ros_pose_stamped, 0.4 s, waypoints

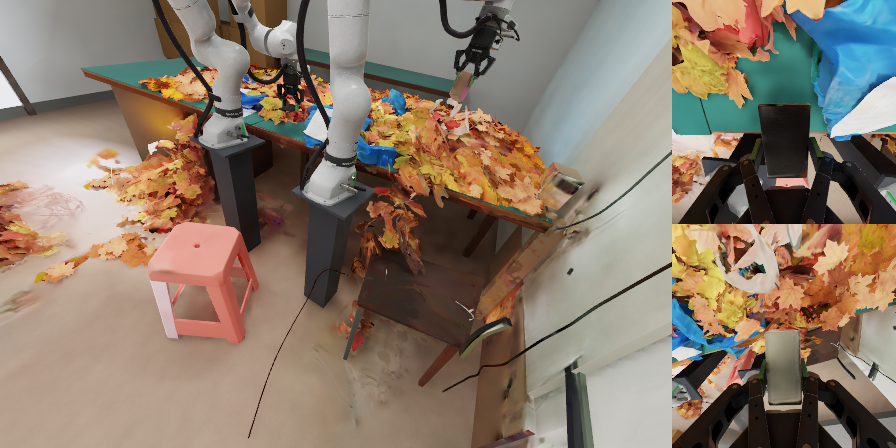R 418 -558 666, -9 3 -100, -11 -99 -2, 42. L 265 171 406, -2 0 -100, 18 -98 0, 66. Camera -762 -730 832, 67 35 -65, 55 -83 12
right_pose: {position: {x: 0.4175, y: -0.5585, z: 0.6659}, orientation: {x: -0.997, y: 0.056, z: 0.047, w: 0.010}}
right_gripper: {position: 0.0421}
left_pose: {position: {x: 0.2652, y: 0.1710, z: 0.4063}, orientation: {x: 0.996, y: 0.088, z: -0.011, w: 0.001}}
left_gripper: {position: 0.0659}

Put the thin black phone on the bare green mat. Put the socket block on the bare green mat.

right_pose: {position: {x: 0.4562, y: -0.5092, z: 0.6660}, orientation: {x: -0.998, y: 0.029, z: 0.062, w: 0.003}}
right_gripper: {position: 0.0019}
left_pose: {position: {x: 0.2940, y: 0.1724, z: 0.3448}, orientation: {x: 0.996, y: 0.086, z: 0.001, w: -0.003}}
left_gripper: {position: 0.0261}
